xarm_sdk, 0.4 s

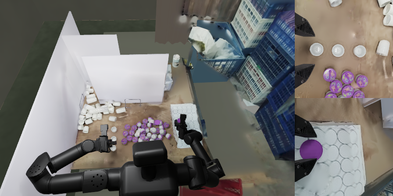R 501 -311 24, 70 -10 -71, -14 -99 0, 46. L 285 270 168, 31 0 -95, 6 -100 1, 59. Camera -109 13 1417, 53 -3 -85, -5 -100 0
right.set_servo_cartesian([500.9, -311.2, 24.5, -179.9, -44.9, -8.2])
right.set_gripper_position(358)
left.set_servo_cartesian([285.0, 270.0, 167.9, 179.1, -17.8, 3.5])
left.set_gripper_position(464)

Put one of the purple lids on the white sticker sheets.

right.set_servo_cartesian([501.2, -310.9, 21.4, -179.7, -44.9, -7.8])
right.set_gripper_position(480)
left.set_servo_cartesian([284.9, 269.9, 167.7, 179.1, -17.8, 3.6])
left.set_gripper_position(474)
